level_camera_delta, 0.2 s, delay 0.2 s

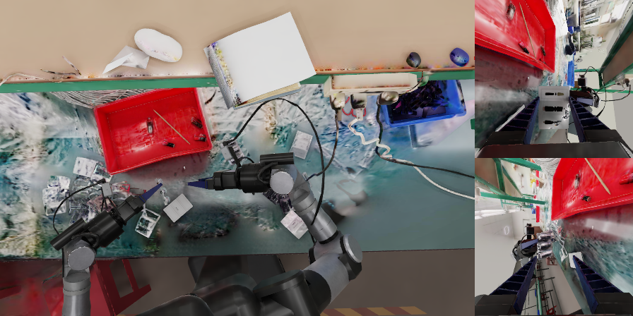R -134 929 -3, -95 30 1, 30 94 14, 75. L -256 932 -19, 66 36 66, 36 -92 13, 61. Camera 1071, 0 100 8, 100 0 0

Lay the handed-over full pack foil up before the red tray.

R527515525515499471501 L496516506489505531459
